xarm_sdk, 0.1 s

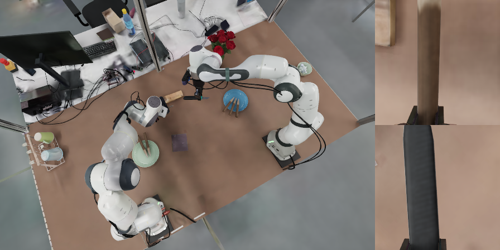R 497 -117 235, -36 6 -93, 65 -70 -30, 26. L 578 223 119, 21 12 -97, -98 -2 -22, 17. Camera 56 210 1343, 26 -14 -96, -46 -89 0
right.set_servo_cartesian([496.6, -116.6, 234.5, -162.3, 12.3, 47.1])
right.set_gripper_position(252)
left.set_servo_cartesian([578.5, 222.9, 119.2, -167.3, 6.7, -87.5])
left.set_gripper_position(168)

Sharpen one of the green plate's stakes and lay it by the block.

right.set_servo_cartesian([496.9, -117.0, 234.4, -162.3, 12.3, 47.1])
right.set_gripper_position(0)
left.set_servo_cartesian([623.0, 235.2, 97.8, -176.5, 3.3, -92.7])
left.set_gripper_position(0)
